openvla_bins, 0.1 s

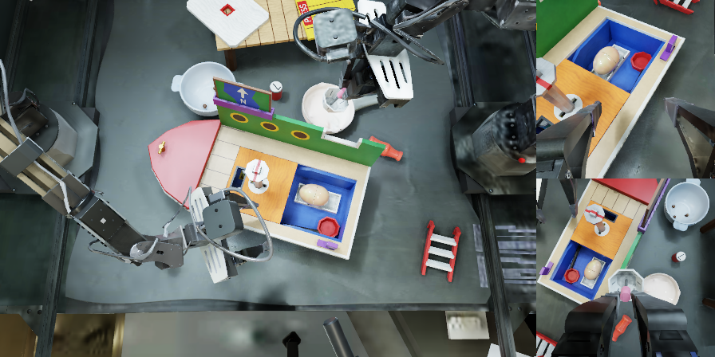R 120 -135 627, -37 34 86, -16 -94 30, 10. L -17 82 719, 80 -9 59, 31 91 -28, 62. Camera 825, 1 -30 -95

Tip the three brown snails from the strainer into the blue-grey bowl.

128 138 126 128 131 123 0 128 128 128 128 128 128 254
